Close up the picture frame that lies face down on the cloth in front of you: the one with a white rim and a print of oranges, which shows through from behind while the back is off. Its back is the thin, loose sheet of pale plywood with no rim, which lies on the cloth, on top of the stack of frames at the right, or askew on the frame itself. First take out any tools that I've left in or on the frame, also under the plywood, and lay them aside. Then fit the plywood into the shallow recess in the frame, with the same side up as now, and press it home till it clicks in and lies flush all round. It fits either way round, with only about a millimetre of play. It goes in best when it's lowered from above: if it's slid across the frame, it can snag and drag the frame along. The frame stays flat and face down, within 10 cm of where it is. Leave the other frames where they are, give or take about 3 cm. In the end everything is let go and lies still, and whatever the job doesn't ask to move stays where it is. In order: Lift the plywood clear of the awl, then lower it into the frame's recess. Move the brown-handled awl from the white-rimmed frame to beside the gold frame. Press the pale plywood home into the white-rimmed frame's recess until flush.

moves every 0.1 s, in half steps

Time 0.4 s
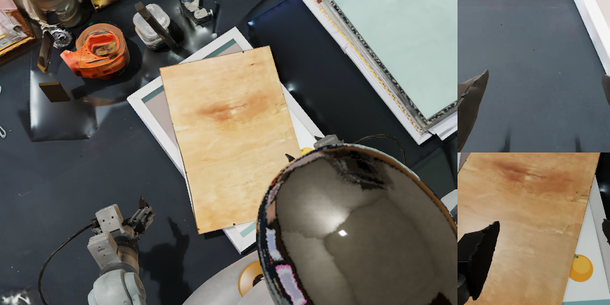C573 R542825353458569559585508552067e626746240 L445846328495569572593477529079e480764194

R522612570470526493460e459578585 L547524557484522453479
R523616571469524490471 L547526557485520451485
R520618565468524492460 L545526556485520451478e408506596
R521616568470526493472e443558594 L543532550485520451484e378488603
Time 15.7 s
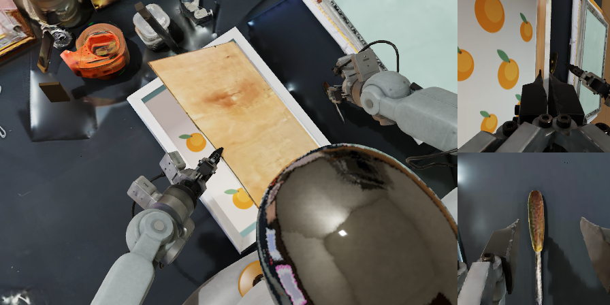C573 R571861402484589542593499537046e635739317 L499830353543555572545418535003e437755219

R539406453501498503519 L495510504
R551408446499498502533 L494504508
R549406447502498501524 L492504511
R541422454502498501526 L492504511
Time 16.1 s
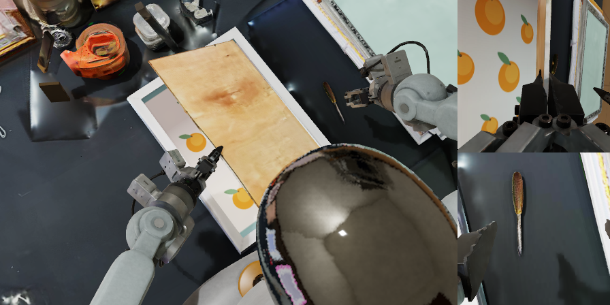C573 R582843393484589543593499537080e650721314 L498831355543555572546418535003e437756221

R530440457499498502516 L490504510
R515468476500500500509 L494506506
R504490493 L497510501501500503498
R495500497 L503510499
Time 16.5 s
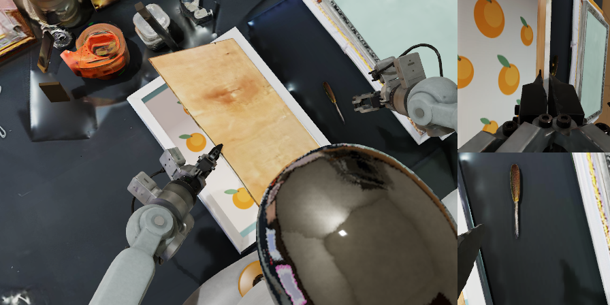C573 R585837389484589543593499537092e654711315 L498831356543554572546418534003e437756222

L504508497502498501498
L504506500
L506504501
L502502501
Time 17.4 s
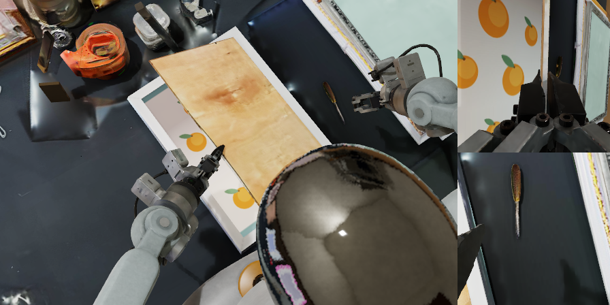C573 R585837389484589543593499537092e654712314 L498834355541557571549420536009e439757222

L476562481484500521524
L475568482484500521516
L481572485485500519517
L482574488485500519511
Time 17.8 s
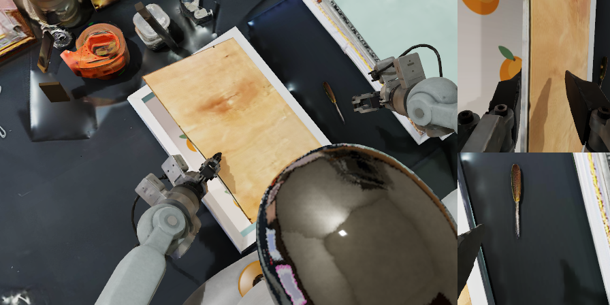C573 R585837389484589543593499537092e654712314 L494847352532569565559432544033e440758225

L485574490486500518512
L489568492487500516507e531518523
L491564495489500517508e533518522
L493560496488500514505
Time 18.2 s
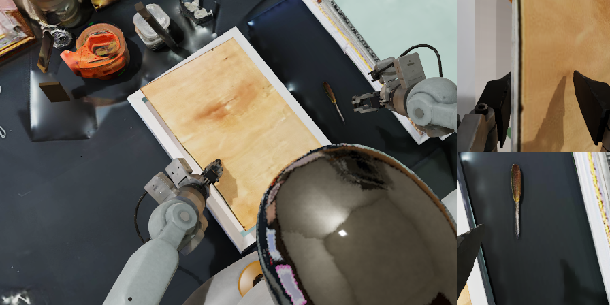C573 R585837389484589543593499537092e654712314 L493860351523578559567444549044e445761230

L487542491493500510500
L482522486495500504500
L474500481
L469486477
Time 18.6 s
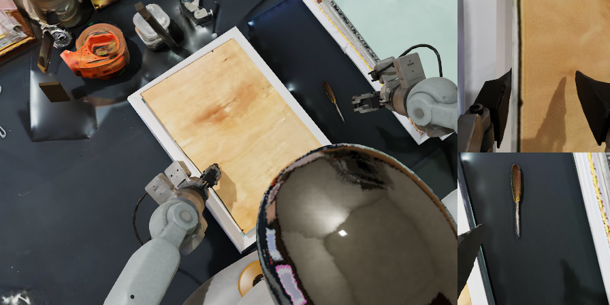C573 R585837389484589543593499537092e654712314 L490863349521580556568447550046e446761231

L488466505504498502491
L514452533507496499491
L546472572513494498472
L561494603517492498477
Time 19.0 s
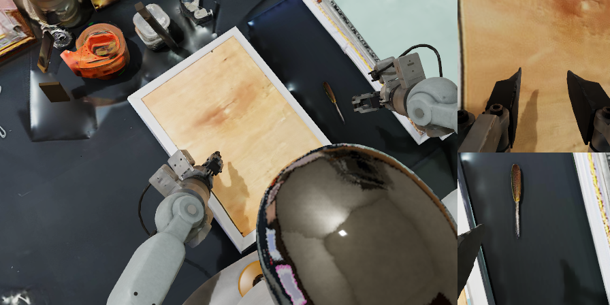C573 R585837389484589543593499537092e654712314 L495855359520575563566442548028e449762234

L566522601514492499473e589532572
L554540585511492501484e590522573
L534558555504492502485
L521566529499496502493
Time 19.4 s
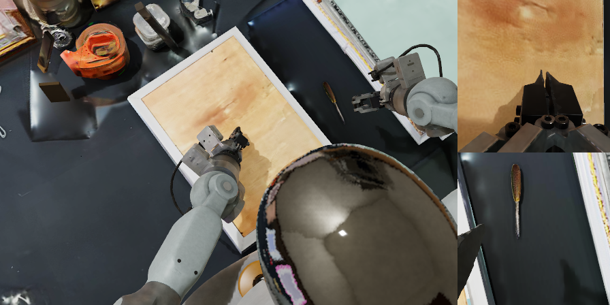C573 R585837389484589543593499537092e654712314 L509860376518569570563437545001e464767247

L499548506
L489526494
L487510495
L490506497
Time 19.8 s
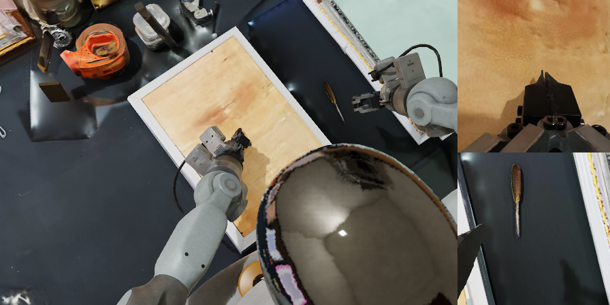C573 R585837389484589543593499537092e654712314 L509864377518569570563438546000e468767250

L490506497
L490506497
L493506496
L495504497
L496504498
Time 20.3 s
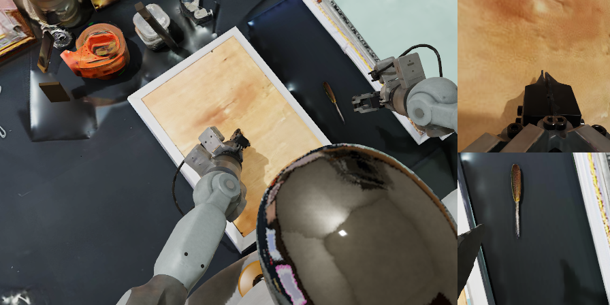C573 R585837389484589543593499537092e654712314 L508865376517570570563438547000e468767250

hold
hold
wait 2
L500510500
L501522498
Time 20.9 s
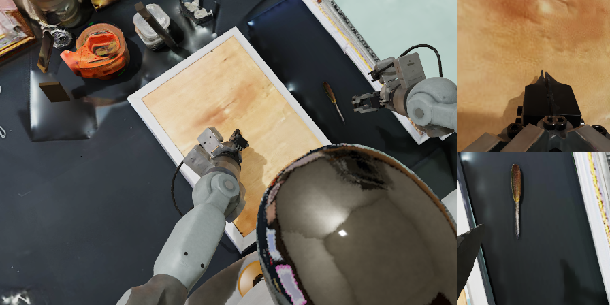C573 R585837389484589543593499537092e654712314 L508866376517570570563438547000e468767251

L503524499
L503518499
L502514501
L499518497e496494516
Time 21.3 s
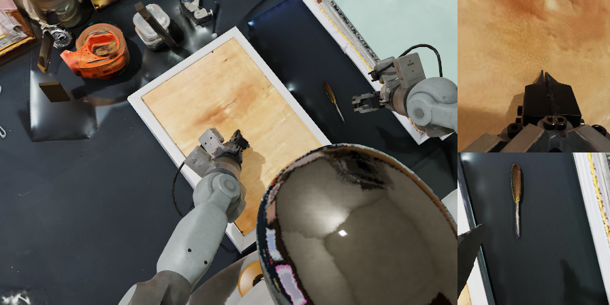C573 R585837389484589543593499537092e654712314 L508868377517569570563437546000e470766253

L499516493e493494512
L498514490
L497512489
L498508492
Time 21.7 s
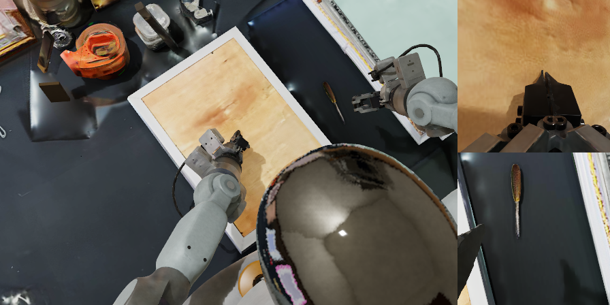C573 R585837389484589543593499537092e654712314 L508870377517569570563438546000e468766254

L499506493
L499506493
L498506495
L498506495
L498504495
L498504495
L500504496
L500504496
L500504496
L500504496
L500504496
L499504497
L499504497
L500504496
L495482493499500502514
L490460490499500502505
L476428481503502499516
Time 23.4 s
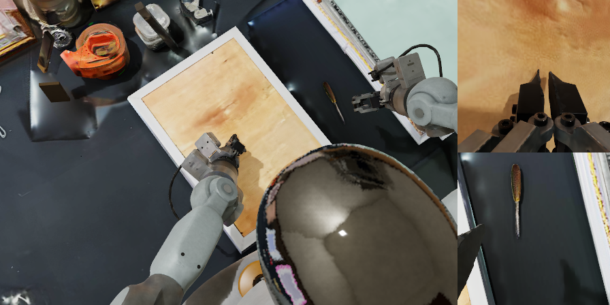C573 R585837389484589543593499537092e654712314 L505867373516572568564440548006e464766249

L472400476504502497512
L456396463505500498540
L456396454506502497533
L450406444506502497540
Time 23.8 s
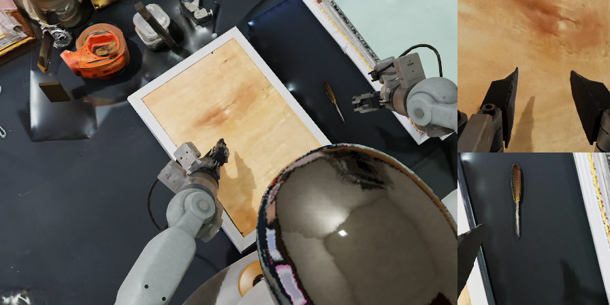C573 R585837389484589543593499537092e654712314 L493852361515572568564441548043e448762234

L448404445506502497537
L462416457506502497540
L469428470505500498531
L491454491504500497518
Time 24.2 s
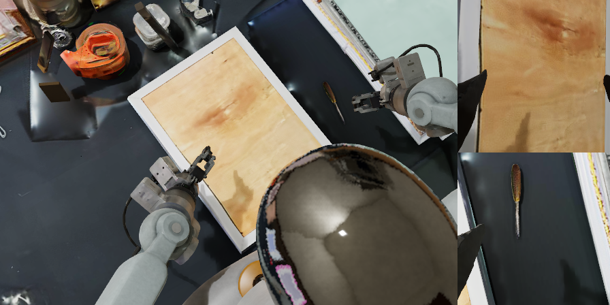C573 R585837389484589543593499537092e654712314 L484841351516571568564440548087e437756221

L503472506504502497508
L510482512
L504484514e508506498
L502484513e508506498
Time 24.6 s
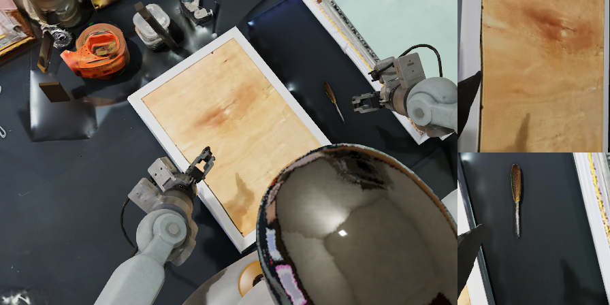C573 R585837389484589543593499537092e654712314 L484840350517571568564439548091e437756220

L506484514
L506490510
L503494506
L501496503
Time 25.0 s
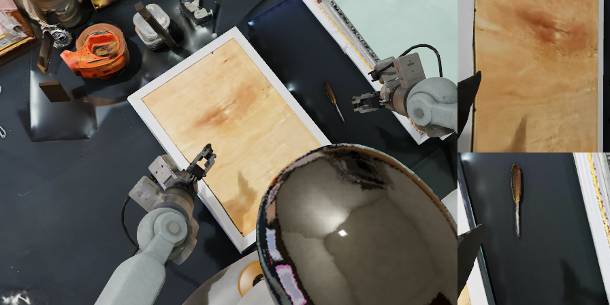C573 R585837389484589543593499537092e654712314 L484838351517570569564439547091e437756220

hold
hold
hold
hold
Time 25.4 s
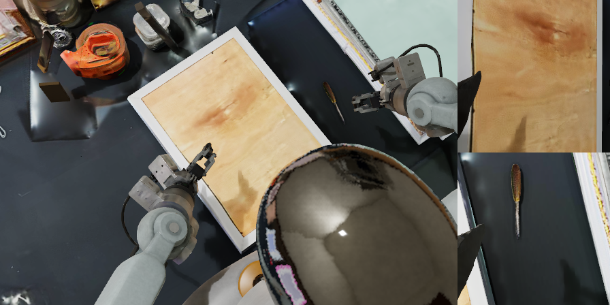C573 R585837389484589543593499537092e654712314 L484838352517570569564438546091e438756220

hold
hold
hold
hold
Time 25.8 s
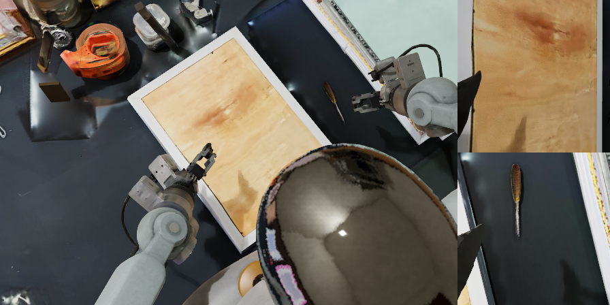C573 R585837389484589543593499537092e654712314 L484838352517570569564438546091e438756220

hold
hold
hold
hold
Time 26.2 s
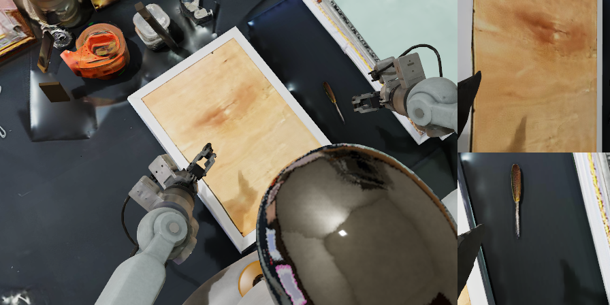C573 R585837389484589543593499537092e654712314 L484838352517570569564438546091e438756220

done
